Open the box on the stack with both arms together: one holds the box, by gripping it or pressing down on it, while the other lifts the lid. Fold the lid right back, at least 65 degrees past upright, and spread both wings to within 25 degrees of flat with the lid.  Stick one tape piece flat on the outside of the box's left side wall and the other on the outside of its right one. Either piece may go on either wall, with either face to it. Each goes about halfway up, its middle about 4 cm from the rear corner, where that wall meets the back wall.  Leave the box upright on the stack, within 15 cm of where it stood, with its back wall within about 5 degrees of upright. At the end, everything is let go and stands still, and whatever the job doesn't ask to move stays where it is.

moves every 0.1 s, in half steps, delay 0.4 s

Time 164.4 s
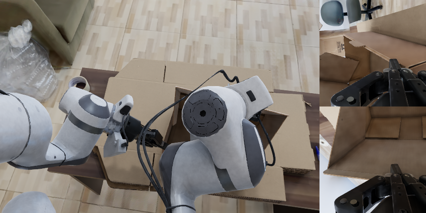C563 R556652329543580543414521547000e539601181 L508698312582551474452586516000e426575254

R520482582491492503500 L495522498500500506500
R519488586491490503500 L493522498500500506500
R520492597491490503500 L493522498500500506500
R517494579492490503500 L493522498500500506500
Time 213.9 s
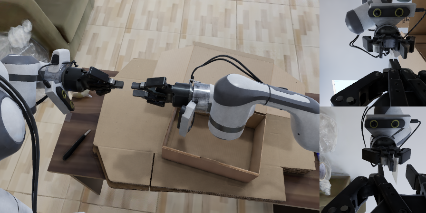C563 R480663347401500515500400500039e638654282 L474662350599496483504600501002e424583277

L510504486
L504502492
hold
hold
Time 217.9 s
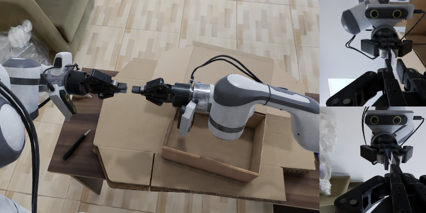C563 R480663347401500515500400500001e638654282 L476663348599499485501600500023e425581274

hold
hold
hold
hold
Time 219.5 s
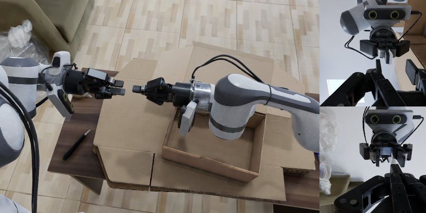C563 R482663348401501516499400500001e640651280 L473664348599502485498600501042e424582275

R599516462491500469499 L402510517498502494500
R576518468491500474499 L422508512499502492500
R574520468491500474499 L422512512499504492500
R576518468490500472499 L420516513499504492500
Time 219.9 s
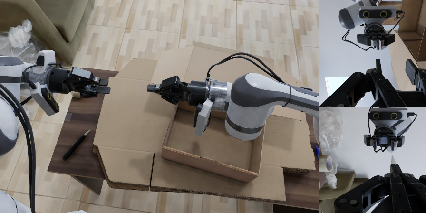C563 R496662346402507517493400501001e647641270 L460665350599503486497600500042e420584277

R586516468492500471499e495378394 L410520516500504494500
R573514473493500475499 L424516513500504494500
R578518473493502475499 L422522514499504492500
R581518470491502474499 L420526515499504492500
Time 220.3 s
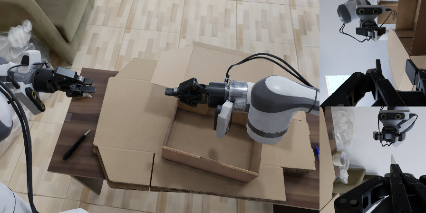C563 R508662343403518518483402504001e652627257 L448667352599503486497600500042e415587282

R589516469491502474499 L412532515499504492500
R574514475492502477499 L427526510500502494500
R578516475493502475499 L425532511500502494500
R579518473493502475499 L424536511500504494500
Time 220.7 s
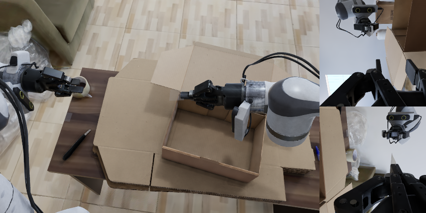C563 R520662340405527518473404506001e652615244 L437671355599503486497600500042e410592287

R588516472495502472499 L418540513500504494500
R574514477496502476499 L430534511499504492500
R579514477494502477499 L430540511499504492500
R583514476494500477499 L429546509499504492500
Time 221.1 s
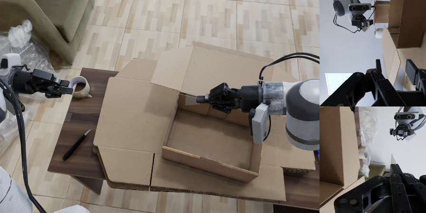C563 R531663337409536518465407510001e649606231 L427677357599503487497600500042e405599291

R591514475495500474499 L424554511502504493500
R576510480497502478499 L435542508502504493500
R578510482497502478499 L435548508502504493500
R581512478497502478499 L435554508502504493500
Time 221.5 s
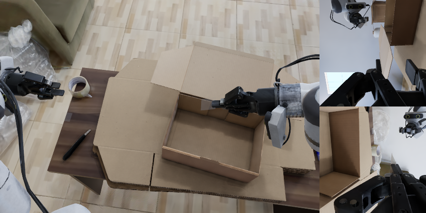C563 R543665333413546518456411513001e646600219 L417683359599503487497600499042e399606296

R592514477496502476499 L431562509502504493500
R576508482497502480499 L441550506502504493500
R578508482497502480499 L442556505502504493500
R581510483497502478499 L442562505502504493500
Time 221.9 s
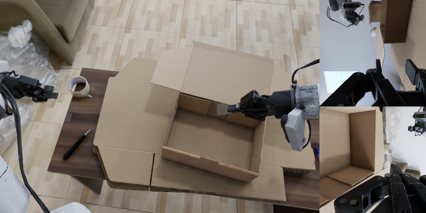C563 R554667330418554518448416515001e642597210 L409691361599503487497600500042e393615299

R591514481496502476499 L441570506502504493500
R578508486497500480499 L450556502502504493500
R581510489497500478499 L452562502500504494500
R585512490497500478499 L454568503500504494500
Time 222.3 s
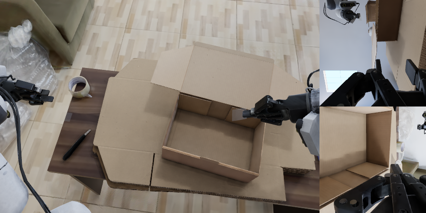C563 R566669327423562518441421518001e638595203 L402701362599503487497600500042e388626302

R596518490495502474499 L453576504500504494500
R580512494497502478499 L460562501499504492500
R581518495497502478499 L462566500499504492500
R583526495496500476499 L465570502499502492500
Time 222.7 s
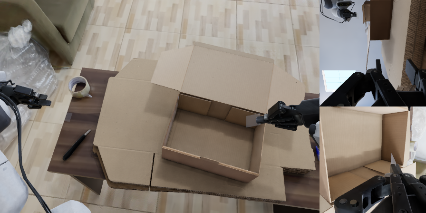C563 R577673324429568517434427520001e634593199 L396711363599503487497600500042e384638303

R591536494495500474499 L463576504500502494500
R575528497497500480499 L470558504499500492500
R573538502497500480499 L475552502499500492500
R570550506499498477499 L482548502499500492500
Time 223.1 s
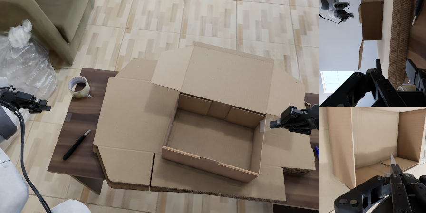C563 R587677322436575516428434523001e631591197 L391723364599503486497600500042e382652303

R575564510500498475499 L484550503502500493500
R561550513501498478499 L486534503502498493500
R546560522503498478499 L495528498502498493500
R534570531502498476499 L502522495502498493500
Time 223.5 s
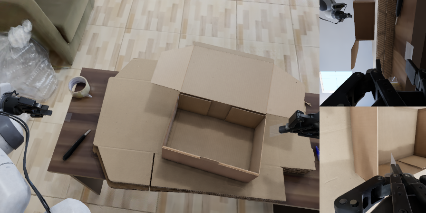C563 R596684320443581514423442527001e628589199 L389733364599503485497600499042e380668300

R524580534502496476499 L508518493502498493500
R510584537501494478499 L521508493500498494500e489462506
R500584538502494480499 L531502491500498494500e483418518
R489570542504496486499 L540496493e481388525
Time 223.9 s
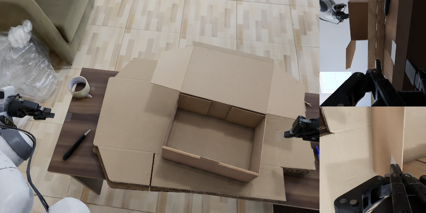C563 R603692320451586513419449530001e625586205 L389740364599502485497600500042e381682297

R480558541506496492499 L545482491500498494500
R486536532506496494499 L537472491500498494500
R483524529507496496499 L534472488
R482514527506496498499e502502529 L532476489
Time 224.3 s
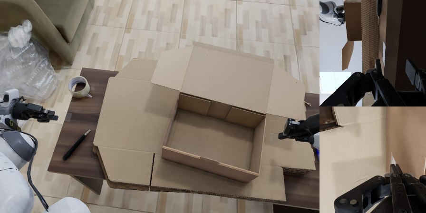C563 R602705324458590511415456530001e623583216 L392745364599503485497600500042e382682297

R479510526506496500499e505504526 L530480488
R479506524506498500499 L526482489
R479500524506498500499 L520484489
R481498524 L514486491
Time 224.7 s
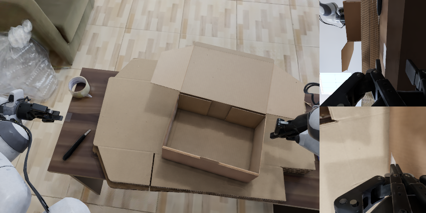C563 R599710327460591511414459530001e621582224 L397744364599502484498600500042e381672300

R480498522 L510486492
R482498521 L506488494
R486498520 L504488494
R489498518 L504488494
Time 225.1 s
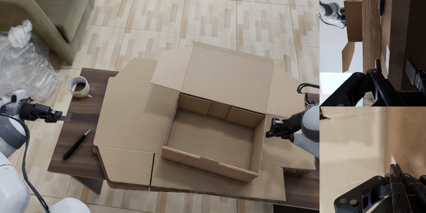C563 R596711328460591511414458528001e621582226 L400743363599501485499600500042e381668301

R489498517 L502490495
R491498516 L502490495
R493498515 L502492495
R493498515 L501496497
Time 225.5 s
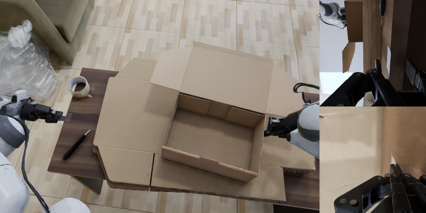C563 R594711329460591511413458527001e620582227 L400743363599501485499600500042e381666302

R493498515
R493498515
R494498513
R497498510
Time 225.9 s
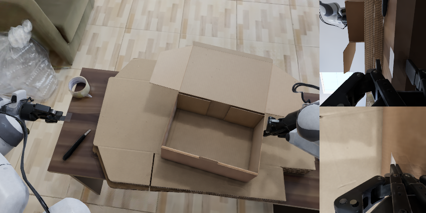C563 R594711329460591511413458527001e620582227 L401742362599500485500600500042e380664302

R500498506
R501498504
R503498503
R503496501
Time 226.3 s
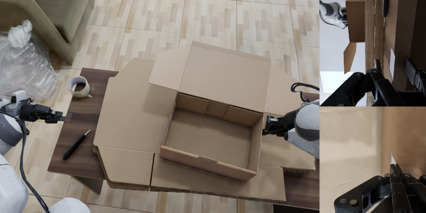C563 R593711330460591512413458527001e620582228 L400742362599500486500600500042e380663302

hold
hold
hold
hold
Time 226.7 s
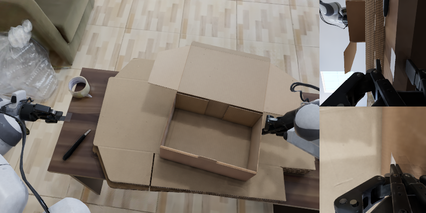C563 R593711331460591513414458527001e620582228 L401742362599500486500600500042e380663302

hold
hold
hold
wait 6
R497500499500500500514 L500498500500502500460
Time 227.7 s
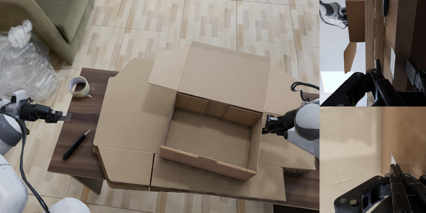C563 R593711331460591513414458528001e620582228 L400742362599500486500600500042e380663302

R498502501500500500512 L500496500500502500460
R500502500500500500511 L500496500499502498462
L501496497499500498472
L501498497499500498481
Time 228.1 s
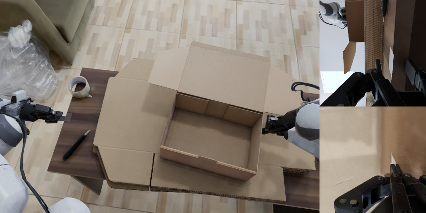C563 R593711331460591513414458527002e620582228 L400742362599500486500600500038e380664302

L501496496499500498491
L501498496
L499498496
L499496496
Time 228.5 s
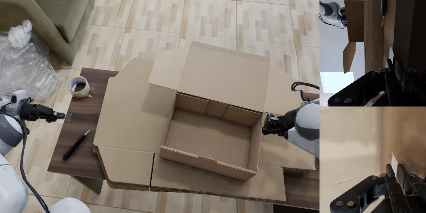C563 R593710331460591513414458527013e620582228 L400742363599500486500600500002e380664302

L499498498
hold
hold
hold
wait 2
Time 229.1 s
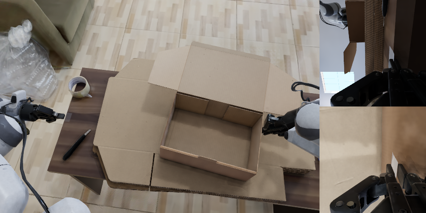C563 R593711331460591513414458528013e620582228 L400742362599500486500600500002e380664301

R498496501 L500494500
R500492500 L500488500
R506480498 L498468501501500502499
R509466497 L498450501
R513458495 L508424499502502512499
R518454496 L520404497502502518499
R518458498 L528406495503502522499
R521466499501500504500 L545412489506502530499
R523476500502500506500 L561422481507502533499
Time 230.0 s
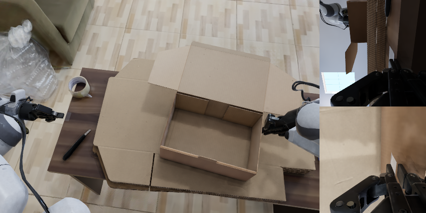C563 R594708330460591512413458528013e620582226 L400738363599500485500600501002e380659302

R525482500503498508500 L574428475508502535499
R522486501504498505500 L562446470508502529499
R522494501504496507500 L567452467508502529499
R522504501504494507500 L571456467509500531499
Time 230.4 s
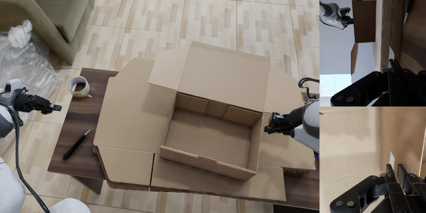C563 R596705330460591512414458528013e620581223 L403725365598509484492600502002e383642303

R522510501505494509500 L579456466509500533499
R516508503504494507500 L567464468510502528499
R508512506507494508500 L572464469510502530499
R503518509507494508500 L574468470510502530499
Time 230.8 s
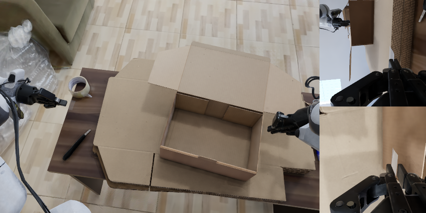C563 R599705330458590513415456529013e622582222 L413716364596520482480598504002e391623302

R501526510507494508500 L582468468512502534499
R501520515508496506500 L568474470510500528499
R497516516508496506500 L572472471510500528499
R493514517508496506500 L576472474509498531499
